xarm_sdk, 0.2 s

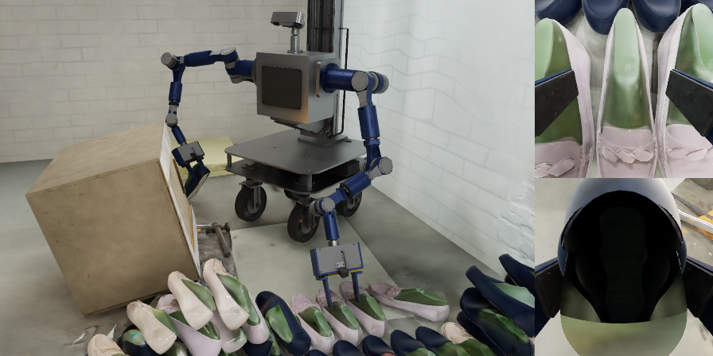R 162 -456 169, -8 57 -82, 99 13 0, 73. L 485 599 96, 26 43 -86, 85 -52 0, 86. Camera 1574 1257 960, -70 -63 -34, -67 74 0
right.set_servo_cartesian([161.7, -456.3, 168.7, -179.8, -35.0, 97.5])
right.set_gripper_position(720)
left.set_servo_cartesian([484.8, 599.2, 95.8, -179.8, -30.4, 58.6])
left.set_gripper_position(850)

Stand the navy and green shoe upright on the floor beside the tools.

right.set_servo_cartesian([159.1, -445.8, 163.1, -179.7, -34.8, 97.8])
right.set_gripper_position(318)
left.set_servo_cartesian([486.6, 600.2, 90.6, -179.8, -30.4, 58.6])
